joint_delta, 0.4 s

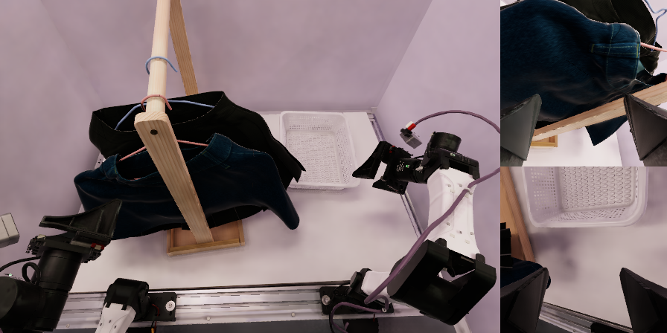R joints -29 78 71 -58 -37 -2, 286 -350 208, 60 36 -71, -12 -84 -53, 79. L joints -9 13 62 -49 -6 -52, 121 271 380, 100 -6 -1, -3 -63 78, 91. Camera -104 -3 853, 56 -2 -83, -3 -100 0

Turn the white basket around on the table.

R487689655417470405499
